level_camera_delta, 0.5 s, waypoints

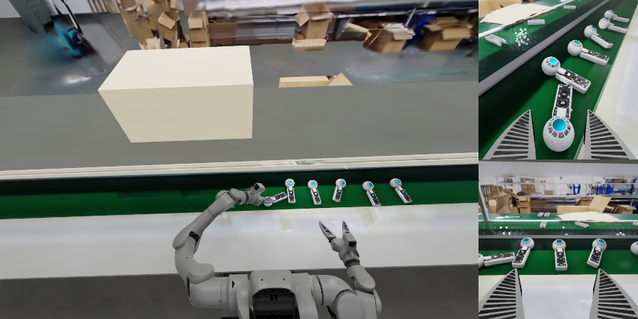R 480 1111 435, 0 37 93, 100 -1 0, 119. L 149 1165 642, 63 67 39, 54 -2 -84, 83. Camera 1270, -2 78 63, 100 3 0

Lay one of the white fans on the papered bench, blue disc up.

R512499500500500500500 L523514520499511504502
